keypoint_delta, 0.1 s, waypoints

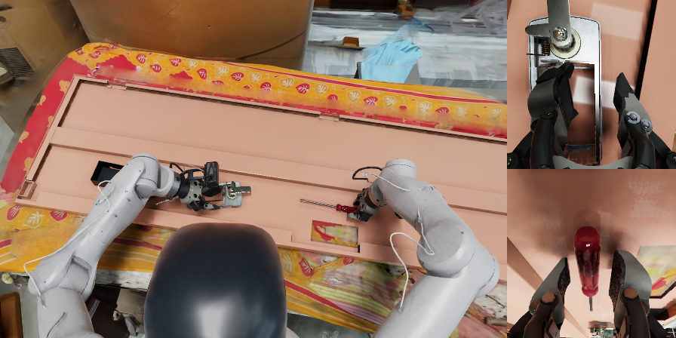R 324 1117 448, -20 98 7, -20 3 -98, 40. L -108 1078 464, 73 68 0, 6 -6 -100, 37. Camera 1146, 1 88 47, 100 -1 0

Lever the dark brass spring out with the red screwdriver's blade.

R499501501492501461508499540 L499500500498502536503498462
